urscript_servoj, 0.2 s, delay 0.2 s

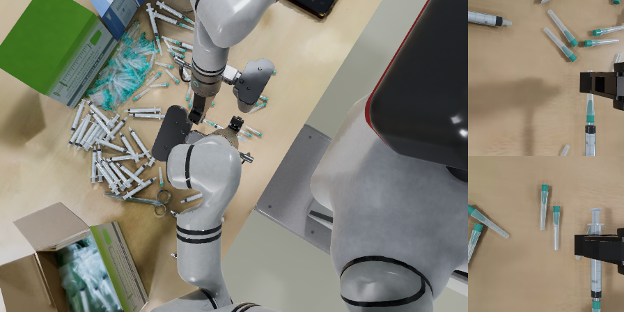R joints 69 115 -123 -60 -117 -72 52, 321 66 47, 0 31 -95, -9 95 31, 4. L joints -31 -105 121 107 131 88 -246, 238 59 46, 3 -31 -95, 9 -95 31, 18. Camera 182 154 754, 4 -8 -100, -85 -53 1
servoj([1.1988, 2.0081, -2.1495, -1.0442, -2.0395, -1.2623, 0.9086]) # right
rq_move(240) # right
servoj([-0.5336, -1.8331, 2.1191, 1.8597, 2.2908, 1.5312, -4.2938]) # left
rq_move(185) # left

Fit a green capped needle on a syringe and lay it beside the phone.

servoj([1.1393, 1.9379, -2.1987, -1.1301, -2.0126, -1.2592, 0.9169]) # right
rq_move(255) # right
servoj([-0.5486, -1.7680, 2.0439, 1.9686, 2.2046, 1.6293, -4.3281]) # left
rq_move(186) # left
